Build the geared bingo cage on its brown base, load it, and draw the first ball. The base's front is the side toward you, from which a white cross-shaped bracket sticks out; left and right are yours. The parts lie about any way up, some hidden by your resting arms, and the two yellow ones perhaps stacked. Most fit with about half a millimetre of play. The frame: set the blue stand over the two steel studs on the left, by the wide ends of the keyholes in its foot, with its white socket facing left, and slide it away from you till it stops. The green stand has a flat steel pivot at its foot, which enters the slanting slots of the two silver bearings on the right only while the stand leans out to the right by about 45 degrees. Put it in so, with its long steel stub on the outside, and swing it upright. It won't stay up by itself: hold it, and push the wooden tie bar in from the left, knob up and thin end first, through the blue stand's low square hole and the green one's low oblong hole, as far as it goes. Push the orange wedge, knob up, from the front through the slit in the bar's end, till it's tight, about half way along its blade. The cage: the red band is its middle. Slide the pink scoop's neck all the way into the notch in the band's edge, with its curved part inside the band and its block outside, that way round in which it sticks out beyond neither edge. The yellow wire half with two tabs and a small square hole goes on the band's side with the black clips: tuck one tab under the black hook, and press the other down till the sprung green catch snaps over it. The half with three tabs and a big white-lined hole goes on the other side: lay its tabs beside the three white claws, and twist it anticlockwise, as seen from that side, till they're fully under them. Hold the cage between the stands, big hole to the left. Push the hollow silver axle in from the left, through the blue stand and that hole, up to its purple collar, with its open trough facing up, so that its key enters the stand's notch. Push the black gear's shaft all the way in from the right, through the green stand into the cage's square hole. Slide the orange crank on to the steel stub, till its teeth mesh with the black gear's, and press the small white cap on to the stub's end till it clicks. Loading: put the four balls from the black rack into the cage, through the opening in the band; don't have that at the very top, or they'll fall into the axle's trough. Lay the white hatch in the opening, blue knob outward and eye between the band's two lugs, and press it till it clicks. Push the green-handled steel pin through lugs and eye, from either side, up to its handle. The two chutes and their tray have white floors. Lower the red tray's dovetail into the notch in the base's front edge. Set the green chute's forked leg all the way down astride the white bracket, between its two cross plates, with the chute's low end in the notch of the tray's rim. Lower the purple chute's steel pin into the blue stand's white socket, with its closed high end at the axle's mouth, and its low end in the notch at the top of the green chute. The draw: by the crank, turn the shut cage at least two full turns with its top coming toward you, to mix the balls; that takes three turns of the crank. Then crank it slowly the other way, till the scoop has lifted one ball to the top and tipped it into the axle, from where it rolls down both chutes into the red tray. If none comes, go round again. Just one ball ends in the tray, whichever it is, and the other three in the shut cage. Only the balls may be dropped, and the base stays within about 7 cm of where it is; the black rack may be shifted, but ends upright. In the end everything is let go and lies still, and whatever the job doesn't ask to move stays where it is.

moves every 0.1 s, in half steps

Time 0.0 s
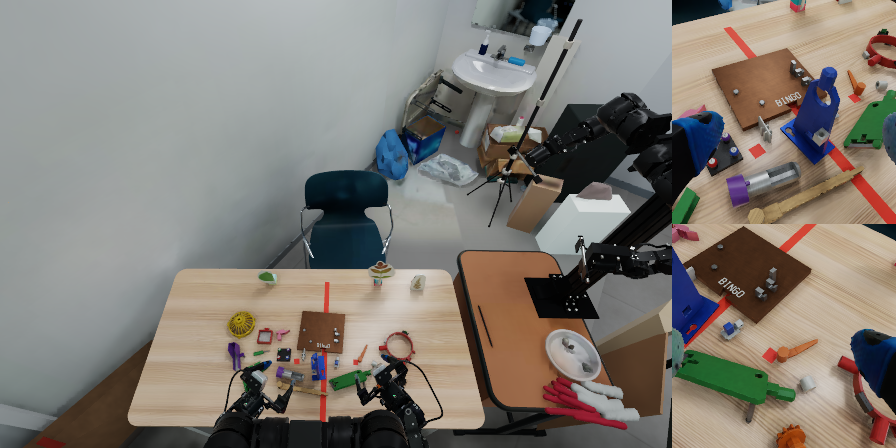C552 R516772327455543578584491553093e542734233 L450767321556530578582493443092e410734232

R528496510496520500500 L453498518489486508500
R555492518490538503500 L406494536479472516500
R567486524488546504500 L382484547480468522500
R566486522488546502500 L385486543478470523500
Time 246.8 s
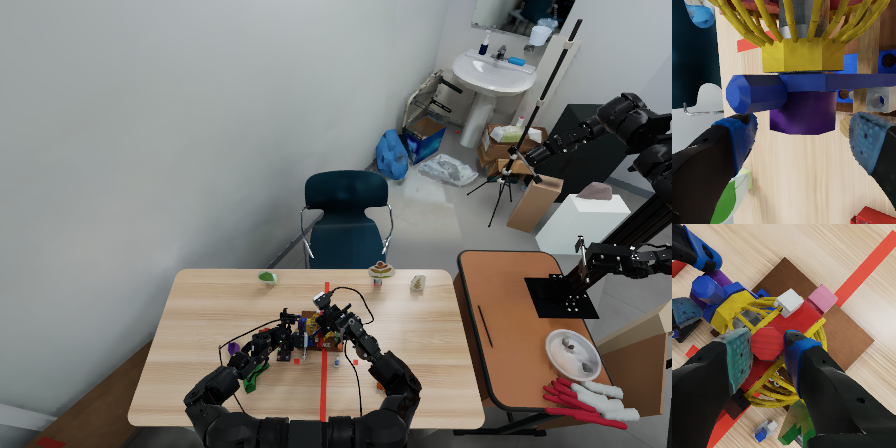C552 R477773367455576547576506564016e535741300 L459788364549563560493571430054e403738291

L480474479
L488472456520508494500
L506476438539516488500
L530498421545524483473
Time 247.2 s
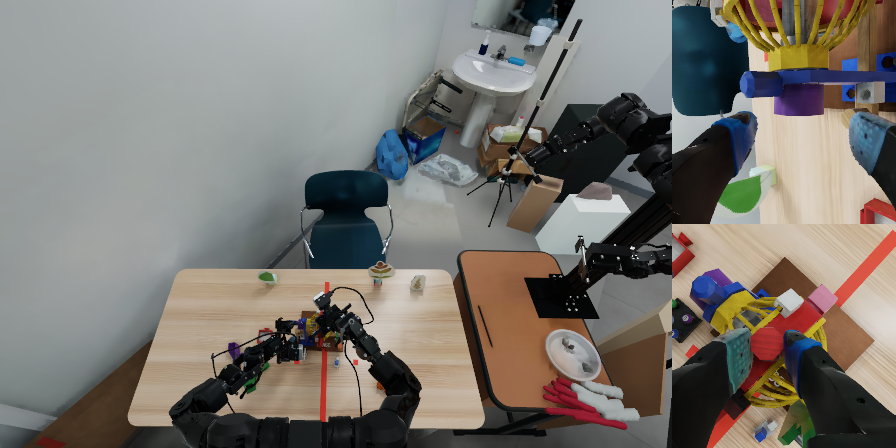C552 R477773367455576547576506564016e535741300 L458782356557547567493584447048e398737284

L544510425550526483473
L544516429551526482485
L540520431551524482500
L547520461536518488500
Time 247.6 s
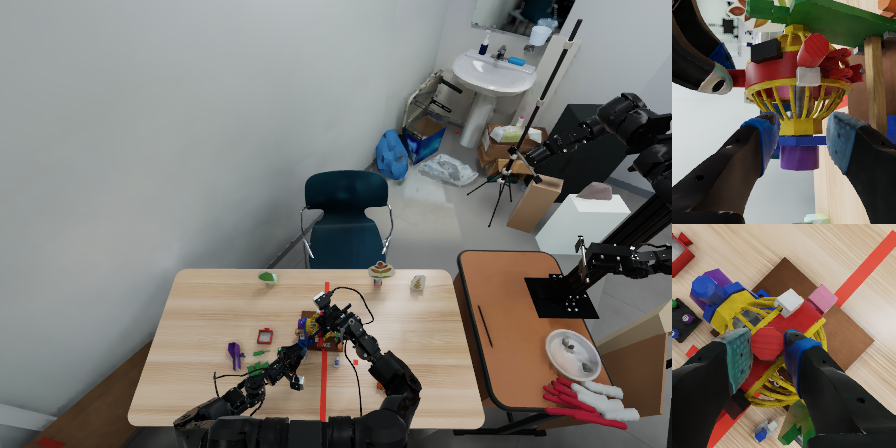C552 R477773367455576547576506564016e535741300 L467784343573513567498599483028e400741278

L554520492523510492500
L537504510515504494500
L513502507506502499500e521518493
L499504503e510510485
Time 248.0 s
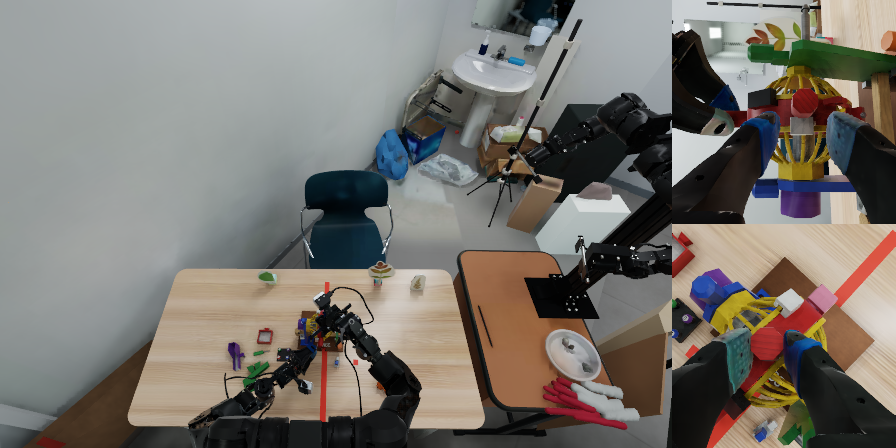C552 R477773367455576547576506564016e535741300 L473785343576504565500600493028e406746278

L494504506
L504502500
hold
hold
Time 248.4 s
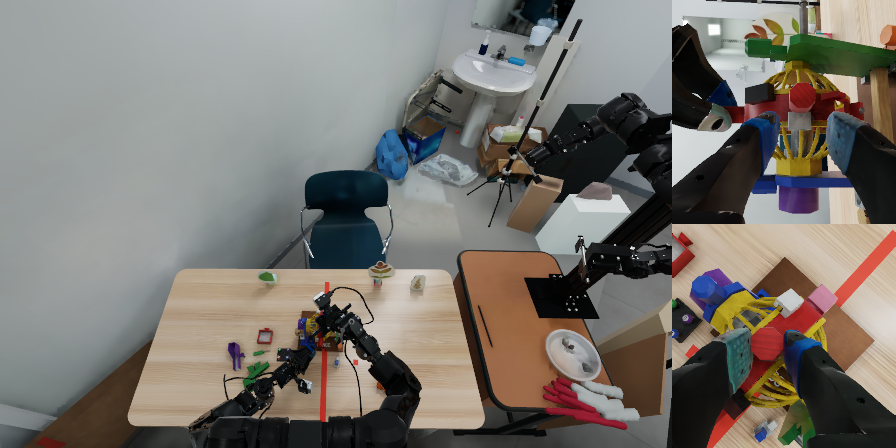C552 R477773367455576547576506564016e535741300 L473785343576505565500600493028e407747277

hold
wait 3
L508502507
L515504515
L517502516
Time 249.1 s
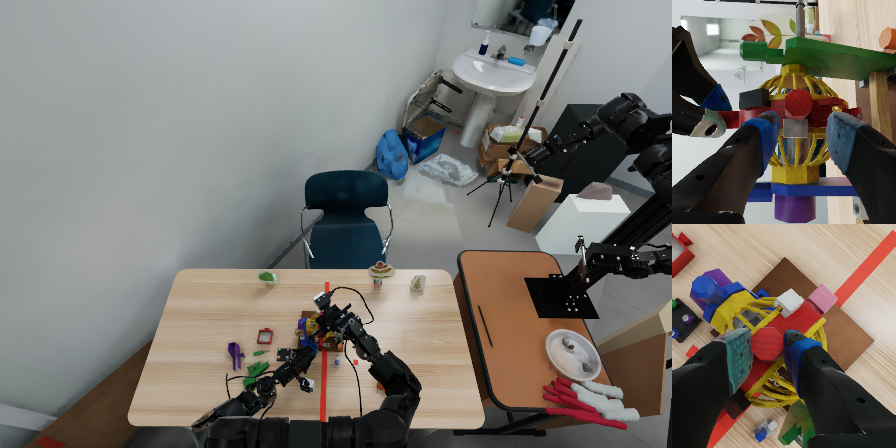C552 R477773367455576547576506564016e535741300 L475786344576505565500600492028e409748278

L510500511499500498500
L509500509
L510502511e516510496
L511500512e518512495
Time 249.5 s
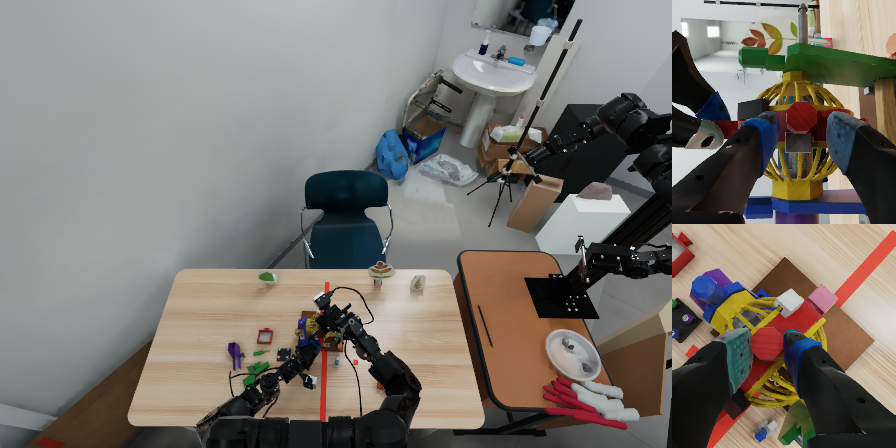C552 R477773367455576547576506564016e535741300 L478786347576505564501600492028e411749279

L508502511
L508504507
L506502503498500501472
L502498504500500500472
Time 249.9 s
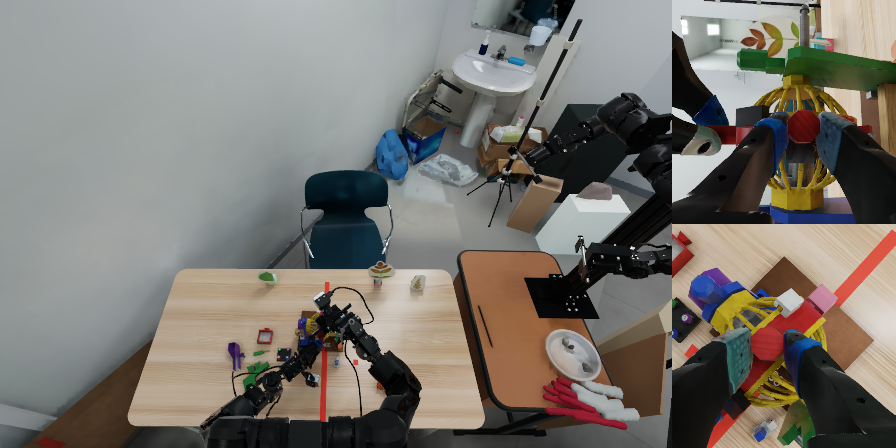C552 R477773367455576547576506564016e535741300 L479786348576505565501600492016e413750279

L498502501500500500485
L498502501498500501485
L498502501498500501485
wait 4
R499500498500500500520
R500500500500500500520
R500500500500500500515
